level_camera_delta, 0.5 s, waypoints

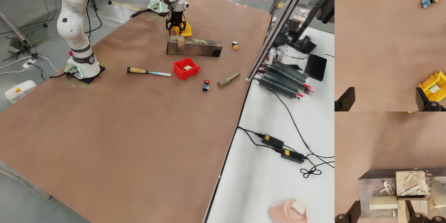R 100 720 1239, -1 100 0, 100 1 2, 68. L 512 418 1609, -7 99 8, -48 4 -88, 87. Camera 870, 5 80 60, 100 -6 0

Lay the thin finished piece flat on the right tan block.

R500512500500500500501
